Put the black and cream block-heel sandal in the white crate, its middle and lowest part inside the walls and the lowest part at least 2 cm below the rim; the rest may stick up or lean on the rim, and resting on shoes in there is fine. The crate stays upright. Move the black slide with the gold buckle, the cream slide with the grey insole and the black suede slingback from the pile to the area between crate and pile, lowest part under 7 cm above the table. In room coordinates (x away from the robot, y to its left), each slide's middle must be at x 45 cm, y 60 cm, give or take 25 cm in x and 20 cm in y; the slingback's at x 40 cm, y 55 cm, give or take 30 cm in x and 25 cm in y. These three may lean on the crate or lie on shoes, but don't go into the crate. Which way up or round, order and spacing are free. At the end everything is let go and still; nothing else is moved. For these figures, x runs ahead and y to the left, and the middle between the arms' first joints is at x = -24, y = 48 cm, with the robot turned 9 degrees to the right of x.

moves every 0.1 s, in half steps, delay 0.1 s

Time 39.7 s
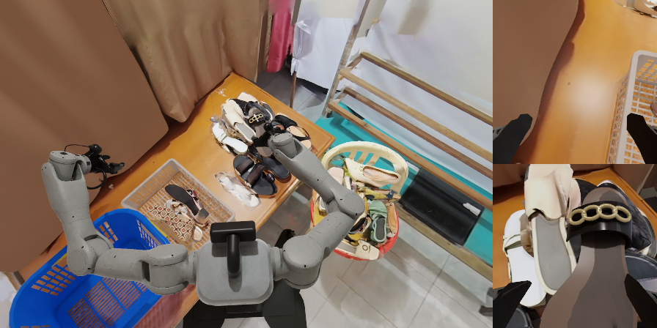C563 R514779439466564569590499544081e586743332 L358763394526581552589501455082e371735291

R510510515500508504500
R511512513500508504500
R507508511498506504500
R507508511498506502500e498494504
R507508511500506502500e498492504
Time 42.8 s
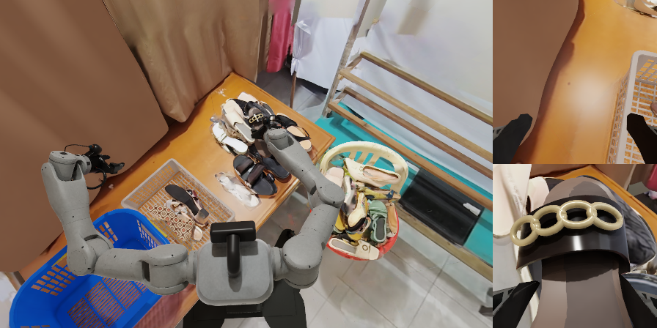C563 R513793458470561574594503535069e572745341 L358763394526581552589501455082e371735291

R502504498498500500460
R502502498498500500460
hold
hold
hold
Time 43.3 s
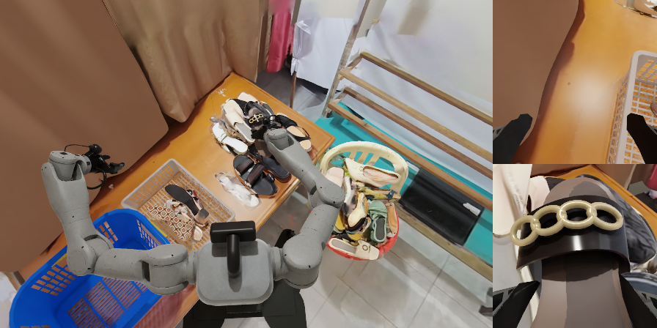C563 R513793458470561573594503535068e572745341 L358763394526581552589501455082e371735291

hold
R497470492
R494438484
R478412480504500500490
R467410473
R472444481
R490472497
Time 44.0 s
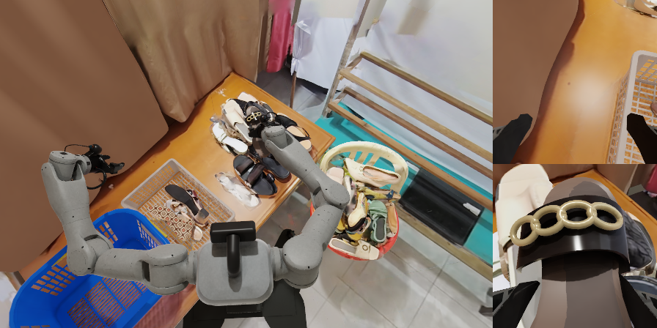C563 R510782453472563572594503534068e575743340 L358763394526581552589501455082e371735291

R502490504
R500490504
R498490502
R498492502
R498494502
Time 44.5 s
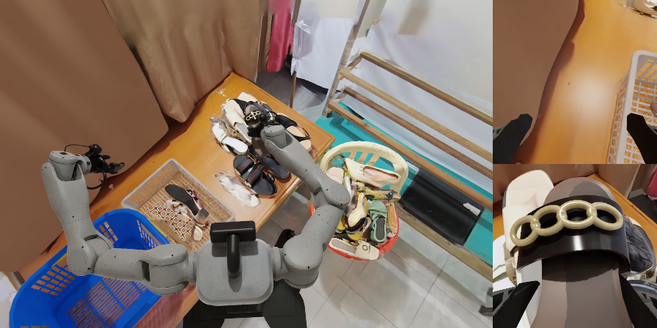C563 R509779452471562573594503535068e576743340 L358763394526581552589501455082e371735291

R500496502
hold
hold
hold
R473502491498496498490
R444504479496490496490
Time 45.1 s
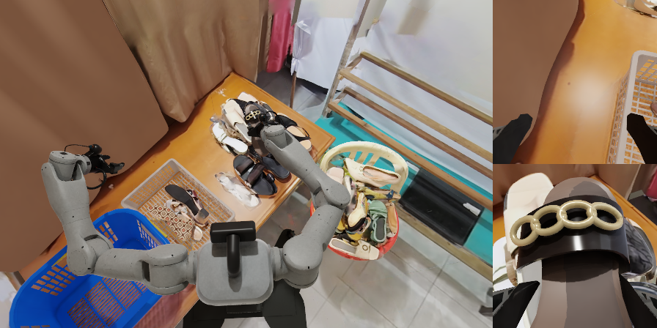C563 R509779452471562573594503535068e575743340 L358763394526581552589501455082e371735291

R450504481498492498490
R452504481498492498490
R444508477496490498490
R425508471496488496490
R454506482498492496490
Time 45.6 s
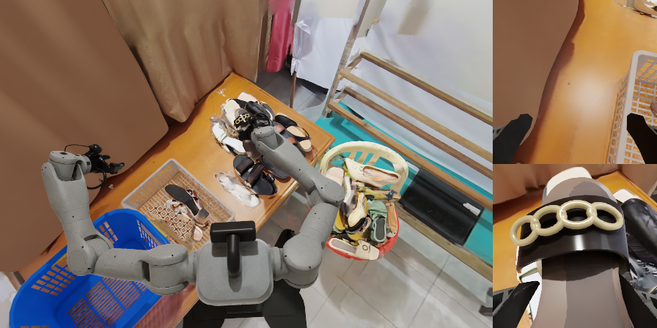C563 R495780447467564569591502542068e570743343 L358763394526581552589501455082e371735291

R452506481498492498490
R444508477496490496490
R425510469496486496490e470488517
R454506482498492498490e485482513
R460510484498494496490
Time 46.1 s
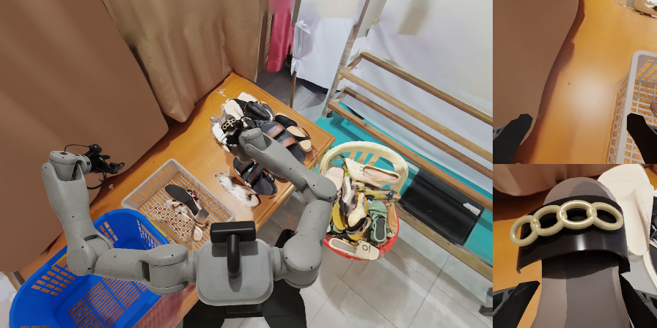C563 R481781442462567564587502549068e564743346 L358763394526581552589501455082e371735291

R448516479496490496490
R427520469496486496490
R458514482498492496490
R460518482498490496490
R452526479495488494490e471486513
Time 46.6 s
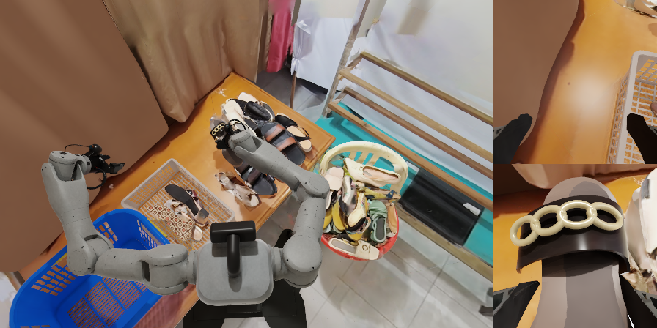C563 R469784437459569560583501556068e558742348 L358763394526581552589501455082e371735291

R435532468493484495490e461484514
R460518484498490496490
R466526485498490496490
R456536480495488494490
R441546472493484495490
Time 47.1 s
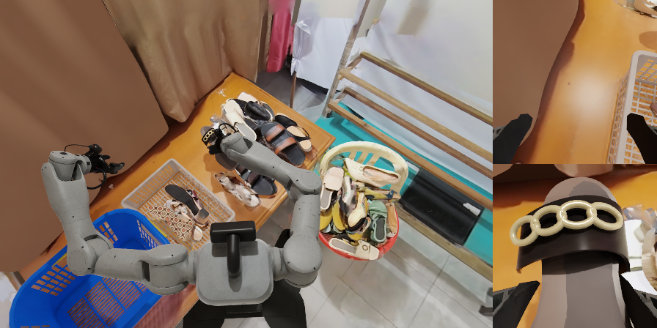C563 R457790432455572552577501564068e551740351 L358763394526581552589501455082e371735291

R466530483496490496490
R473534487496490496490
R462544482496488496490e464490505
R449554473495484494490e452492505
R474534484497490494490
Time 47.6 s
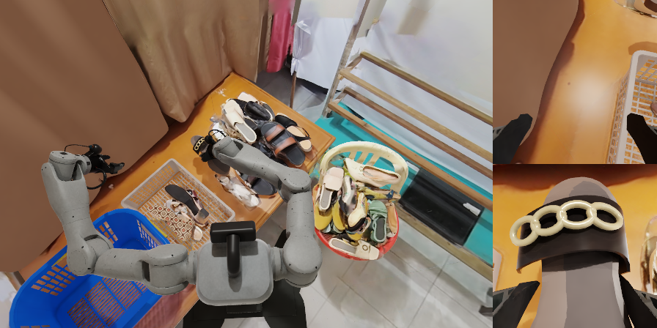C563 R446800426451576544568502573068e542740352 L358763394526581552589501455082e371735291

R481540490498494496490
R473556489498492496490
R464570479496490496490
R481544490496494496490
R492548497
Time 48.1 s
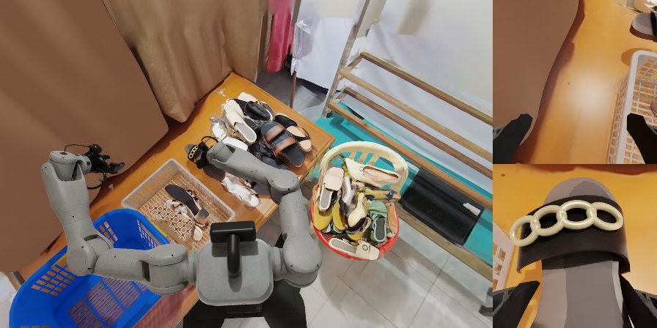C563 R438811423450578538562502578068e533741351 L358763394526581552589501455082e371735291

R490558499
R487568491
R491554495
R496544498
R498536498
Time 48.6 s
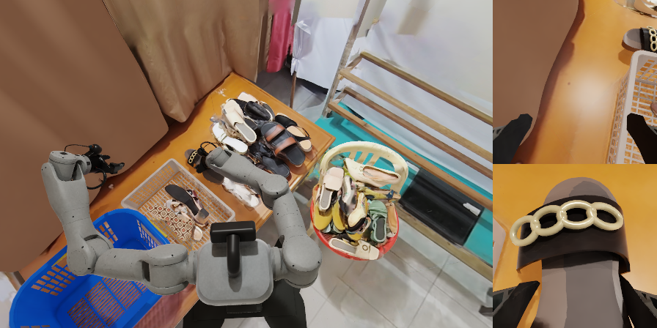C563 R436823423450578537562502578068e525745348 L358763394526581552589501455082e371735291

R498530496
R498524496
R498522496
R498520498
R498518498
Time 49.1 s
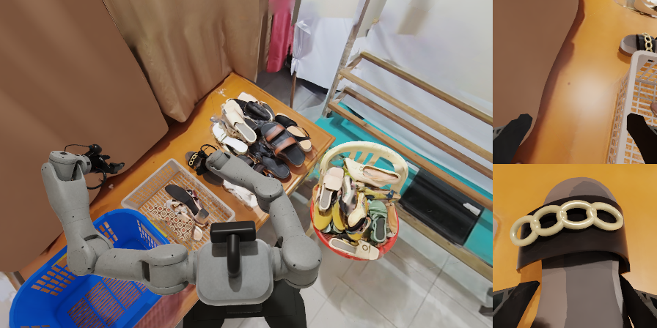C563 R435829423451578537562502578068e521748346 L358763394526581552589501455082e371735291

R498518496
R498516496
R498510496
R500506498
R500504498
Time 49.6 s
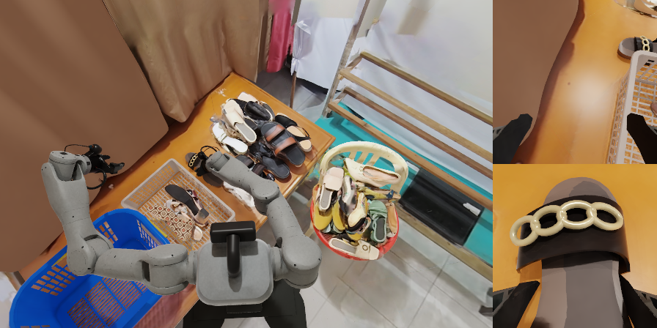C563 R435832423451579537562502578068e518749345 L358763394526581552589501455082e371735291

R500504498
R498502496
R498502496
R500502496
hold
hold
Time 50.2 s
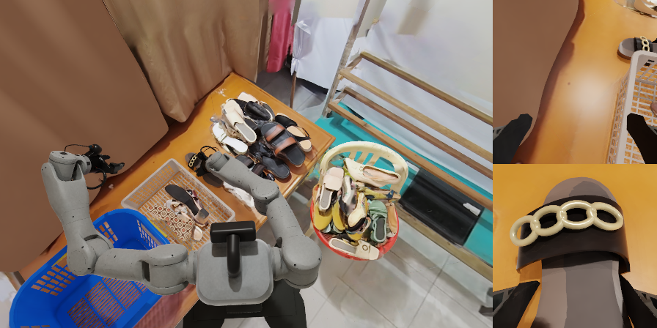C563 R434832423451579537562502579068e518749345 L358763394526581552589501455082e371735291

hold
hold
hold
hold
R498500500500498500515
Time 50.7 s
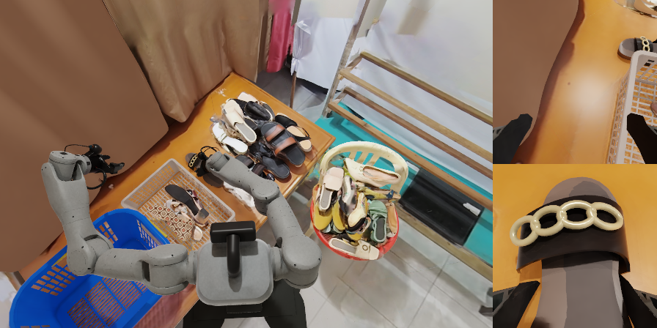C563 R435832423451579537562502578068e518749345 L358763394526581552589501455082e371735291

R498500500500498500515
R498498502500500500513
hold
hold
hold
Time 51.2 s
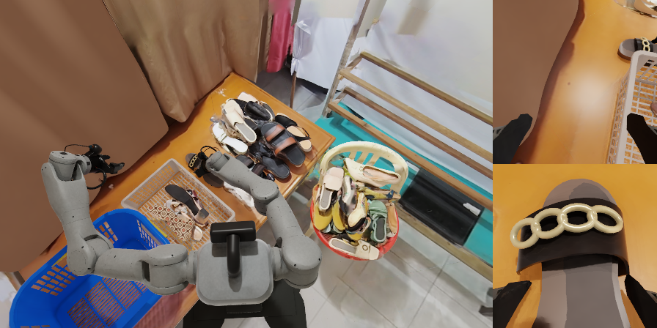C563 R435832423451579537562502579081e518749345 L358763394526581552589501455082e371735291

hold
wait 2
R509474493
R517446486
R529416487502500502500
R530402483
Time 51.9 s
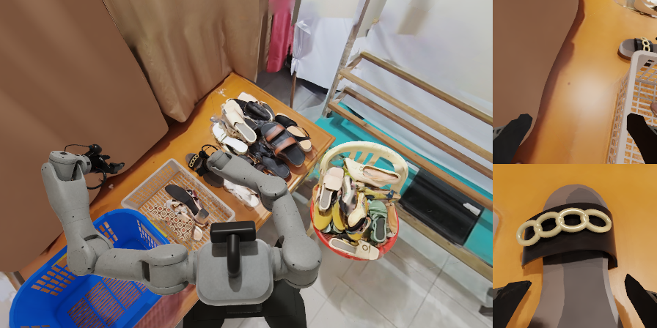C563 R438825421452579537562502578081e527747348 L358763394526581552589501455082e371735291

R548404499507502507500
R561412512509504511500e600490500
R566438522507506511500
R556454523507506511500
R554464523507506509500
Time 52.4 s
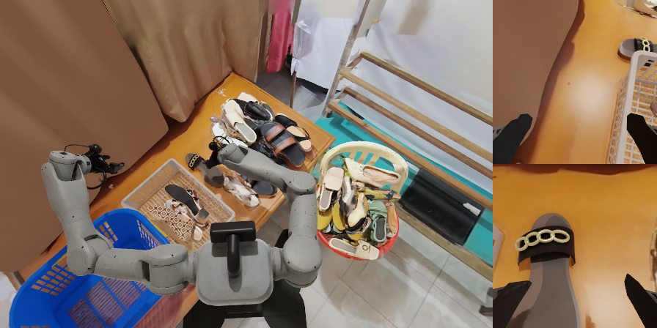C563 R452805424448574543565502576081e550742350 L358763394526581552589501455082e371735291

R559464526507506507500
R559462528507506509500
R557464529509506509500
R559468528509506507500
R559470528507506509500
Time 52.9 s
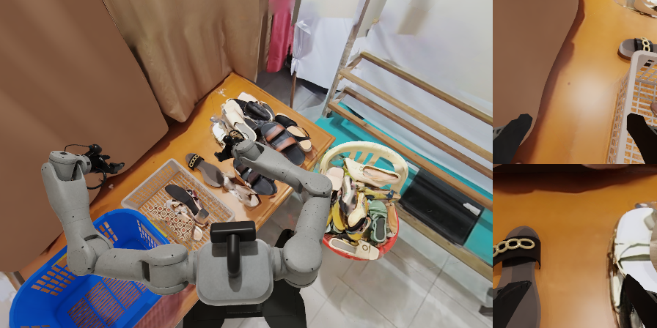C563 R466797430445567550569502573081e563741347 L358763394526581552589501455082e371735291

R561470530507506509500e542506480
R565478532507506507500e538508478
R563486530505506508500
R566490534505506508500
R568494536505506506500
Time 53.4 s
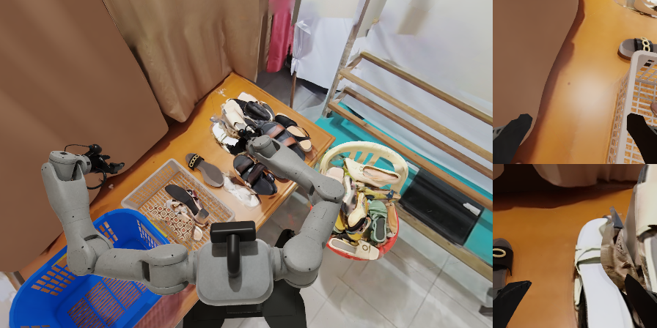C563 R481791438443559556572503570081e572741343 L358763394526581552589501455082e371735291

R566500534505506506500
R557502529505506506500
R546506522504504504500
R536504519
R530504515500502502500
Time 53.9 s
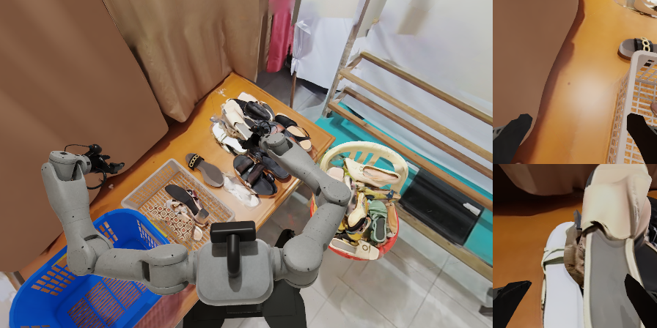C563 R494790445442554561574504567081e577740340 L358763394526581552589501455082e371735291

R527502513e503510494
R523502512502502502500e503510494
R519504508
R517504506
R517504506500502500500
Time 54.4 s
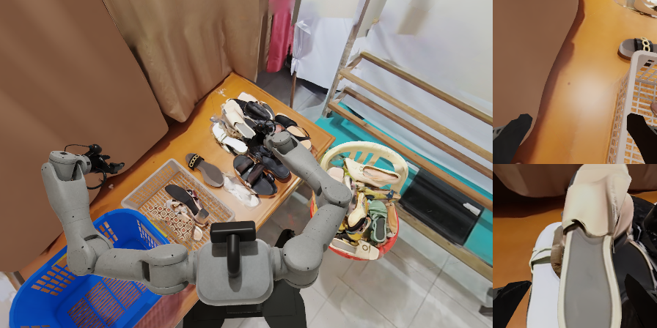C563 R499790448442553561574504567081e577741339 L358763394526581552589501455082e371735291

R519502508
R515502507
R511500505
R504500502
hold
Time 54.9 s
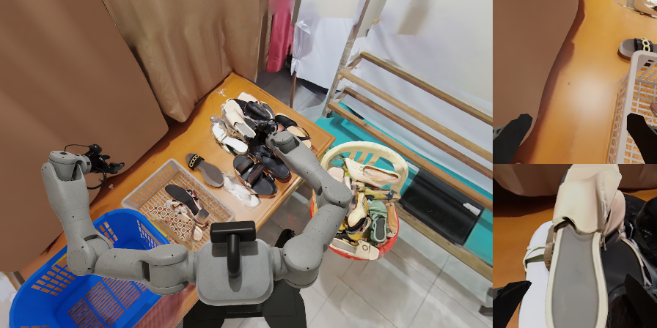C563 R501791449442553562575504566081e577741340 L358763394526581552589501455082e371735291

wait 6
R489512511502502500500
R480524524502504500500
R468534525
R472530527
R478524522
R484518518
